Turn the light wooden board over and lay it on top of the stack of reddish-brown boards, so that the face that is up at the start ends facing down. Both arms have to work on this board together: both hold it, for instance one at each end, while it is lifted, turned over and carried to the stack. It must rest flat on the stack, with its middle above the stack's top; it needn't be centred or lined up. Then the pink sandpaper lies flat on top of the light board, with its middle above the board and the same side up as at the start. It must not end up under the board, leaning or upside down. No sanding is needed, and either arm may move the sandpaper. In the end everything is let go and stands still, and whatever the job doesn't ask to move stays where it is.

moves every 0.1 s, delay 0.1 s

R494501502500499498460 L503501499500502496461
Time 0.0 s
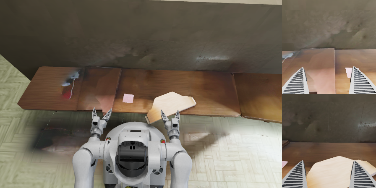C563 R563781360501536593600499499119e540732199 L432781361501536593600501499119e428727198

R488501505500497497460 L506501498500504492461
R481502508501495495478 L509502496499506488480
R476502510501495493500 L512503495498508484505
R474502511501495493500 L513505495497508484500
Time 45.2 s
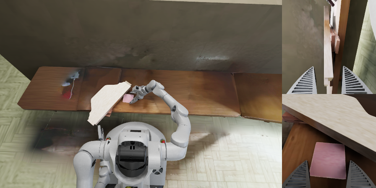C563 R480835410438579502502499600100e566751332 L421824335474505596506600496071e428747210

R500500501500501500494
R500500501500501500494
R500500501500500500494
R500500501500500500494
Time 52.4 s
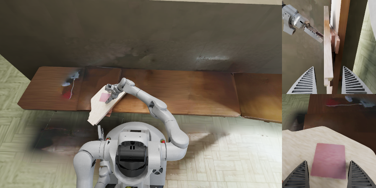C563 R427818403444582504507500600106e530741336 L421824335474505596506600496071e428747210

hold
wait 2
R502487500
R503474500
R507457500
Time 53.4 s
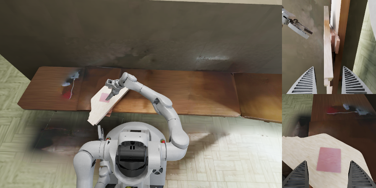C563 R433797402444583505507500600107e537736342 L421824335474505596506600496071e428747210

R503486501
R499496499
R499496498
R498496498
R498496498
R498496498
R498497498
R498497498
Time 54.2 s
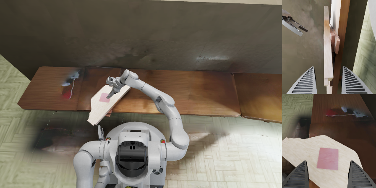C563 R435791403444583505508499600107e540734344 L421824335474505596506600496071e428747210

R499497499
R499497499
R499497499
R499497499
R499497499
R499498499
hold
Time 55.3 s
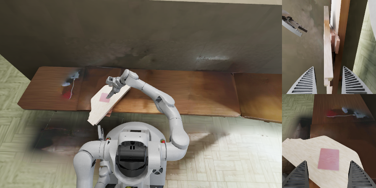C563 R435791402444583505507500600107e540734344 L421824335474505596506600496071e428747210

hold
hold
hold
hold
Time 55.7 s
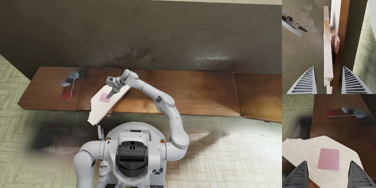C563 R435791402444583505507500600107e540734344 L421824335474505596506600496071e428747210

hold
hold
hold
hold
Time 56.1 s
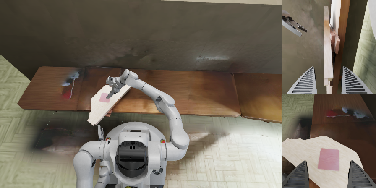C563 R435791402444583505507500600107e540734344 L421824335474505596506600496071e428747210

done
